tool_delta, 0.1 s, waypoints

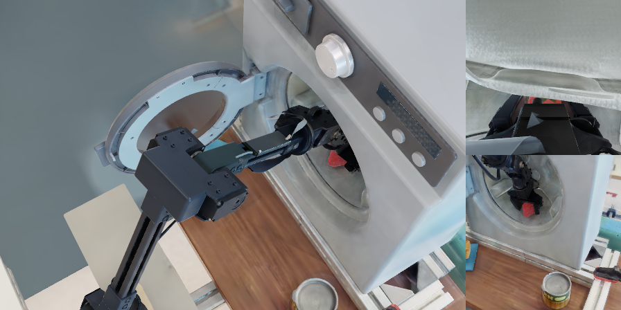R 173 808 441, 31 92 24, 61 1 -79, 48. Camera 936, 0 88 48, 100 0 0

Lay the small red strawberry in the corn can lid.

R502500503500501500501
